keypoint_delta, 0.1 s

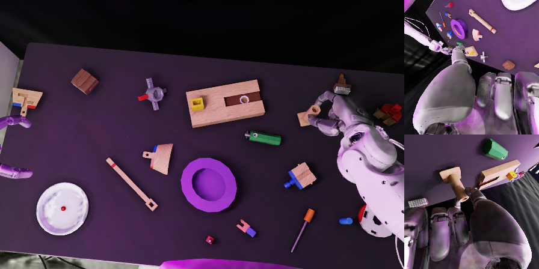R 296 877 296, -41 87 27, -57 -1 -82, 24, tips -45 -80 197, -43 -113 199, -24 -78 97, -4 -79 90, 16 -86 80. L -363 693 143, 53 84 -10, -26 28 92, 98, tips -58 48 196, -61 164 193, -24 82 99, -5 83 92, 16 87 82. Camera 953, 0 97 26, 100 0 0

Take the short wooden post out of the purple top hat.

R500503500486500481513501520 L500500500500500500500500500
